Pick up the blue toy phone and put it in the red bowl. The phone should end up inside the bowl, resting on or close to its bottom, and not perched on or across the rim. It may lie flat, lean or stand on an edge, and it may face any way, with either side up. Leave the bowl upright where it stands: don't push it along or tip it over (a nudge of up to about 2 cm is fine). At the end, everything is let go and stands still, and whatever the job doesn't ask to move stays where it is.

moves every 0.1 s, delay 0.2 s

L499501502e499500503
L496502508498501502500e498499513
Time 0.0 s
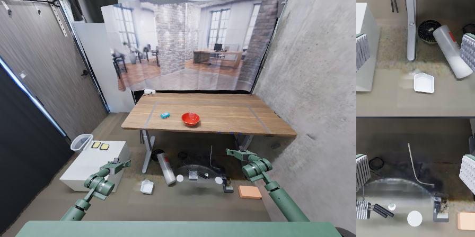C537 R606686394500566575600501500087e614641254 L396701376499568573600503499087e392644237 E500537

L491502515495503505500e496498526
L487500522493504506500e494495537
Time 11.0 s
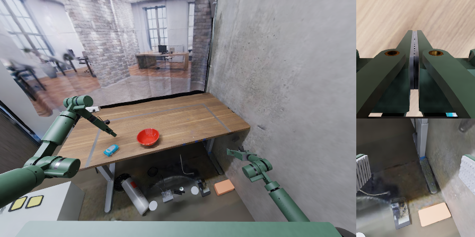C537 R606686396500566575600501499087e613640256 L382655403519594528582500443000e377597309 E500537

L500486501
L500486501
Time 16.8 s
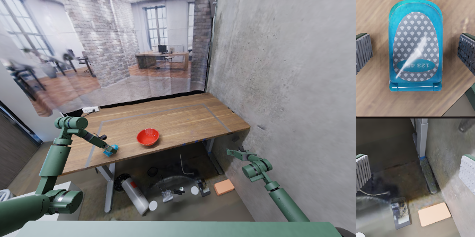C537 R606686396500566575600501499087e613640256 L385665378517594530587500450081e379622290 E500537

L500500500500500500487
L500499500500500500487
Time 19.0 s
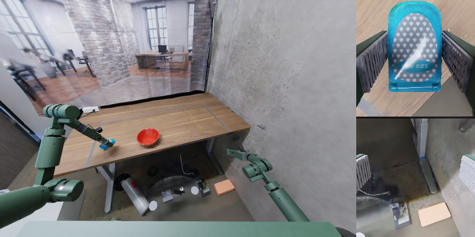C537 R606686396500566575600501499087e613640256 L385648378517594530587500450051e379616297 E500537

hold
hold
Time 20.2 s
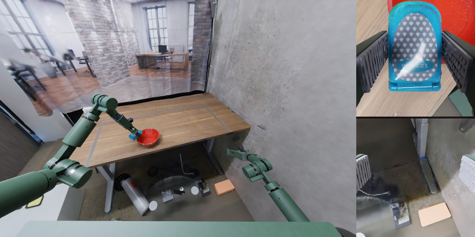C537 R606686396500566575600501499087e613640256 L430647399523593527581497442051e390599311 E500537

L521500509501500502500e510484507
L507500503e504494503
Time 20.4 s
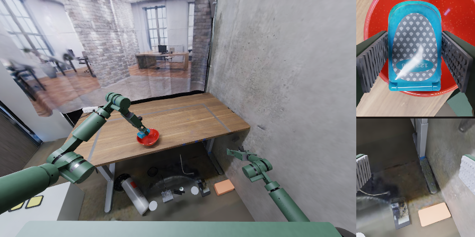C537 R606686396500566575600501499087e613640256 L441647403522594528580499441051e395593315 E500537

hold
hold
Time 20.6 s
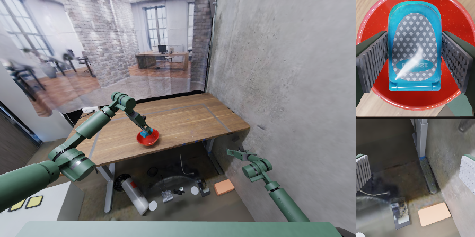C537 R606686396500566575600501499087e613640256 L444647404520594528581500441051e396590316 E500537

hold
hold
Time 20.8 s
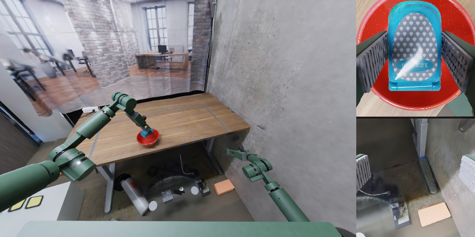C537 R606686396500566575600501499087e613640256 L445647404520594528581501441051e396590316 E500537

L500506500
L500512499
L500514499
L500514499
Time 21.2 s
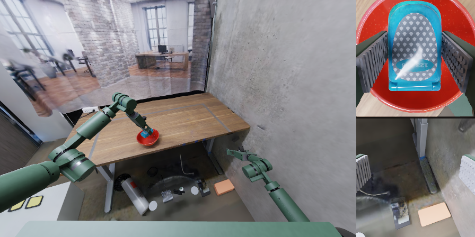C537 R606686396500566575600501499087e613640256 L445648404520594528581501441051e396591316 E500537

L500514498
L500511499
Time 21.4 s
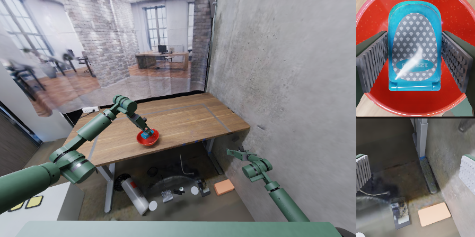C537 R606686396500566575600501499087e613640256 L445651404520594528581501441051e396592315 E500537

L500511499
L500513499
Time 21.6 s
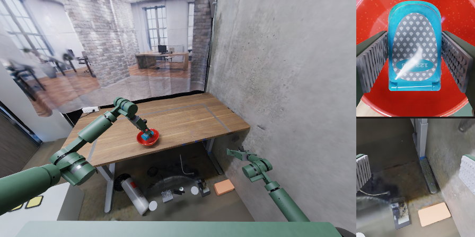C537 R606686396500566575600501499087e613640256 L445654404520594528581501441051e396594314 E500537

L500514499
L500514498
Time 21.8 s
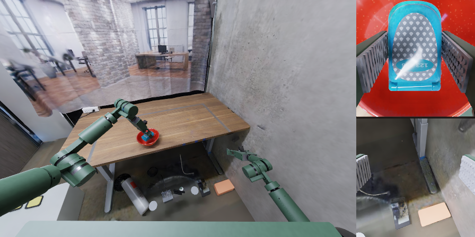C537 R606686396500566575600501499087e613640256 L445656404520594528581501441051e396595314 E500537

L500515498
L500512499
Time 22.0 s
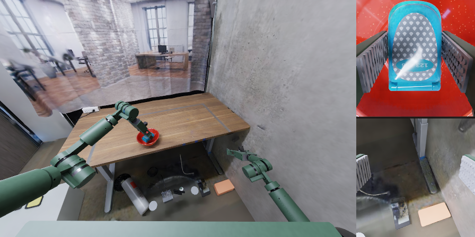C537 R606686396500566575600501499087e613640256 L445659403520594528581501441051e396597313 E500537

L499505500500500500519
L499501500500500500519
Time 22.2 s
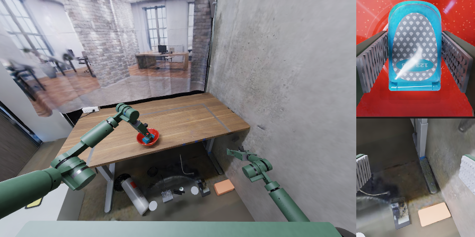C537 R606686396500566575600501499087e613640256 L445662403520594528581501441051e396598313 E500537

L500501500500500500515
hold
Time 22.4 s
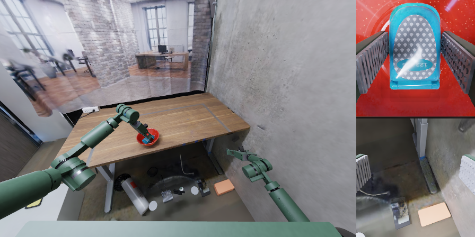C537 R606686396500566575600501499087e613640256 L445663403520594528581500441060e396598312 E500537

hold
hold
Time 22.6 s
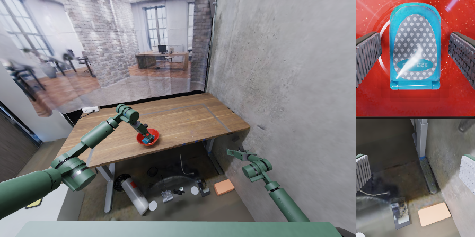C537 R606686396500566575600501499087e613640256 L445663403520594528581500441069e396598312 E500537

hold
L500494500
L500488500
L500486500
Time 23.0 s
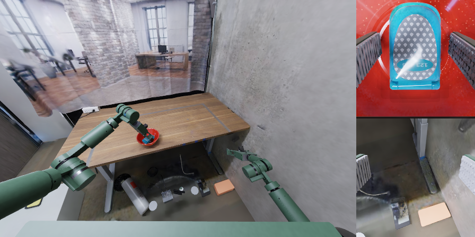C537 R606686396500566575600501499087e613640256 L445663403520594528581501441069e396598312 E500537

L500486500
L500486501
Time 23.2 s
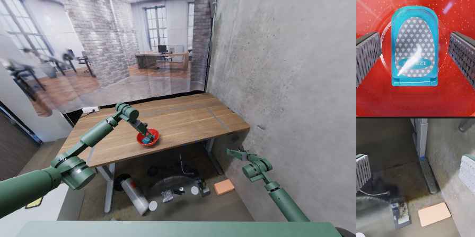C537 R606686396500566575600501499087e613640256 L445661403520594528581501441069e396597313 E500537

L500486501
L500488501
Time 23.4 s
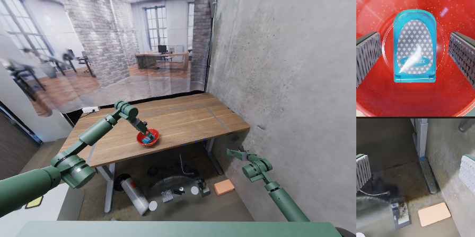C537 R606686396500566575600501499087e613640256 L445657403520594528581501441069e396596313 E500537

L501489500500500500516
L501487500500500500516
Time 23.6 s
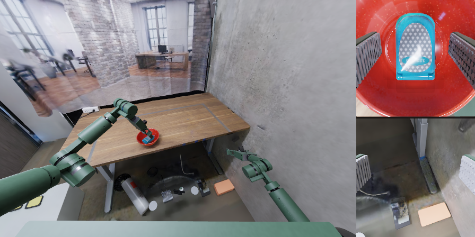C537 R606686396500566575600501499087e613640256 L445655403520594528581501441069e396595314 E500537

L500486501500500500512
L500486501
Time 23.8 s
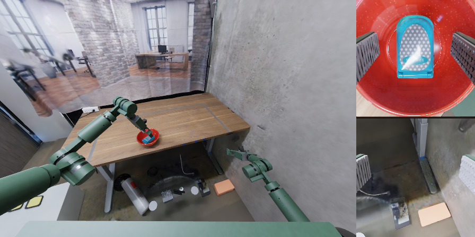C537 R606686396500566575600501499087e613640256 L445652403520594528581501441072e396594314 E500537

L500486500
L500487500
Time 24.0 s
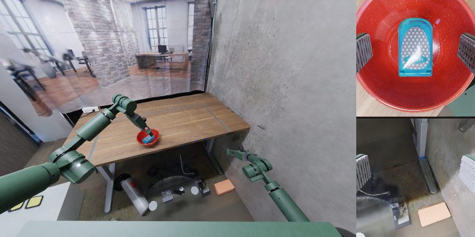C537 R606686396500566575600501499087e613640256 L445649403520594528581501441083e396592315 E500537

L500493501
L501499500
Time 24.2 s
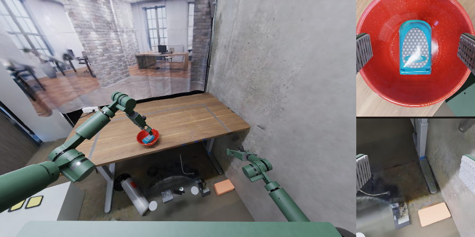C537 R606686396500566575600501499087e613640256 L445646403520594528581501441083e396590316 E500537

hold
hold
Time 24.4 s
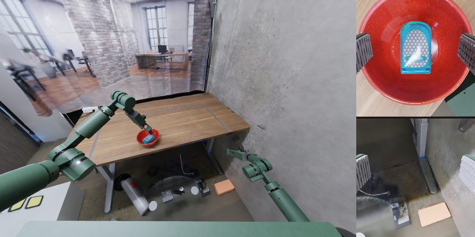C537 R606686396500566575600501499087e613640256 L444645403520594528581501441083e396590316 E500537

hold
hold
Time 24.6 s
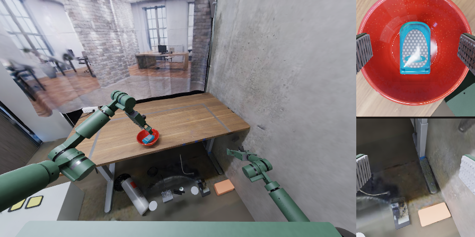C537 R606686396500566575600501499087e613640256 L445645403520594528581501441083e396590316 E500537

hold
hold
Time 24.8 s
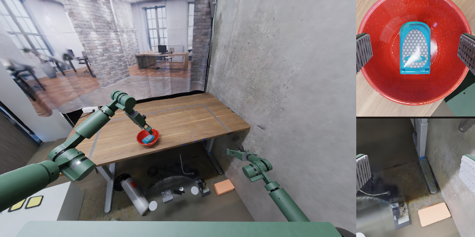C537 R606686396500566575600501499087e613640256 L445645403520594528581501441083e396590316 E500537

hold
hold
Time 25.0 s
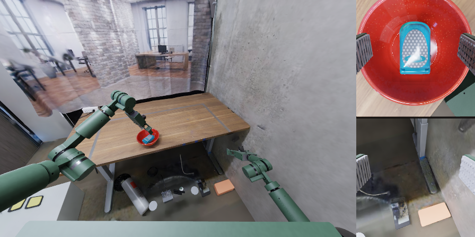C537 R606686396500566575600501499087e613640256 L445645403520594528581501441083e396590316 E500537

hold
hold
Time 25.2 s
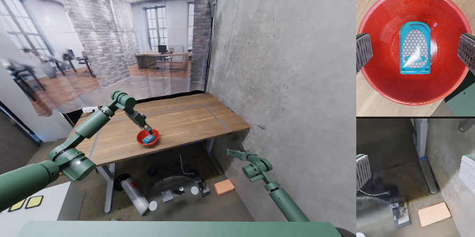C537 R606686396500566575600501499087e613640256 L445645403520594528581501441083e396590316 E500537

hold
hold
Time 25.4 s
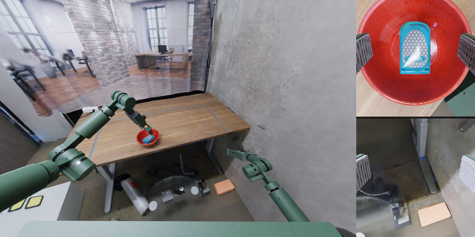C537 R606686396500566575600501499087e613640256 L445645403520594528581501441083e396590316 E500537

hold
hold
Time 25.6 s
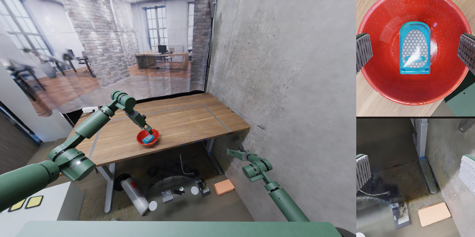C537 R606686396500566575600501499087e613640256 L445645403520594528581501441083e396590316 E500537

done
